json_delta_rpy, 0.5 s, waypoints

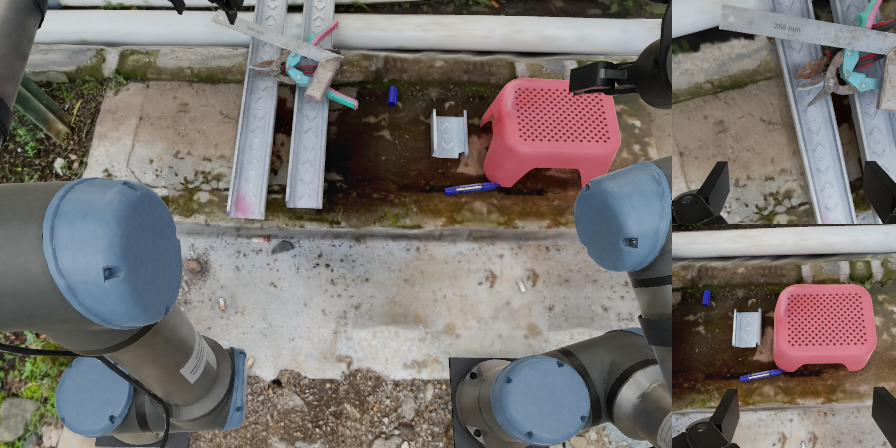R 370 -376 411, 47 0 -88, -2 -100 -1, 88. L 600 197 287, 10 -6 -99, -25 -97 3, 87. Camera -34 -37 973, 36 2 -93, 2 -100 -1

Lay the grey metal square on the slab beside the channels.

{"left": {"position": {"x": 38.2, "y": -189.5, "z": -132.6}, "rotation": {"roll": 6.9, "pitch": 6.1, "yaw": -7.6}}}
